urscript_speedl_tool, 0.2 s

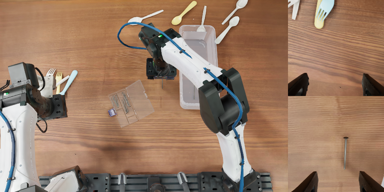R 55 846 342, 0 100 -2, 100 0 -2, 46. L -288 755 190, -3 99 15, 99 0 17, 60. Camera 901, -1 95 30, 100 1 0

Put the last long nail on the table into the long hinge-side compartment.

speedl(in_tool([0.007, 0.003, 0.063, 0.01, 0.02, 0.01]), a=5) # right
rq_move(145) # right
speedl(in_tool([0.000, 0.000, 0.000, 0.00, 0.00, 0.00]), a=5) # left
rq_move(93) # left
